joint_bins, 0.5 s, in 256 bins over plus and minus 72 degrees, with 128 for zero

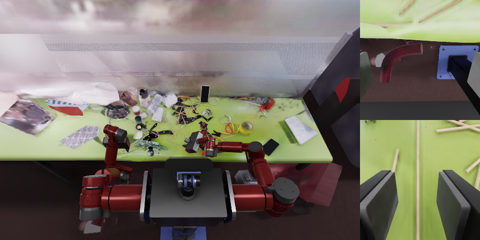R joints 166 -88 -20 72 65 -29 -163, 471 -14 54, 30 57 -77, 93 -37 8, 31. L joints -114 -90 105 -117 -10 139 -22, 381 431 139, 3 -2 -100, 0 -100 2, 78. Camera -191 32 1314, 57 0 -82, 0 -100 0

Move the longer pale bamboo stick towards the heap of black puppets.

128 148 143 158 116 110 133 253 128 128 128 128 128 128 128 254
